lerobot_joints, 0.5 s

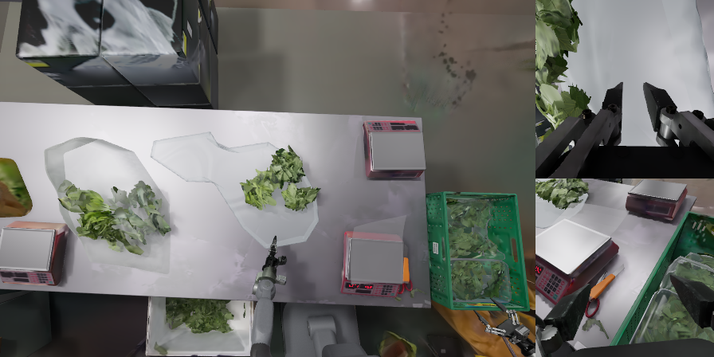R joints -151 36 141 90 56 -29 -77, 300 -575 306, 73 39 -56, 48 -88 3, 88. L joints 107 58 -33 -100 -41 -6 -14, 631 294 56, 72 -24 -65, -62 21 -76, 23. Camera 780 316 1458, 13 -1 -99, -9 -100 0
{"right_j1.pos": -151.5, "right_j2.pos": 36.5, "right_j3.pos": 140.6, "right_j4.pos": 90.3, "right_j5.pos": 55.7, "right_j6.pos": -29.3, "right_j7.pos": -77.2, "right_grip.pos": 100, "left_j1.pos": 107.4, "left_j2.pos": 58.1, "left_j3.pos": -32.7, "left_j4.pos": -99.9, "left_j5.pos": -40.6, "left_j6.pos": -5.9, "left_j7.pos": -14.2, "left_grip.pos": 26}

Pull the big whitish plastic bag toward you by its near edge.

{"right_j1.pos": -151.5, "right_j2.pos": 36.5, "right_j3.pos": 140.6, "right_j4.pos": 90.3, "right_j5.pos": 55.7, "right_j6.pos": -29.3, "right_j7.pos": -77.2, "right_grip.pos": 100, "left_j1.pos": 109.0, "left_j2.pos": 53.0, "left_j3.pos": -27.8, "left_j4.pos": -89.0, "left_j5.pos": -30.4, "left_j6.pos": -19.6, "left_j7.pos": -14.9, "left_grip.pos": 27}
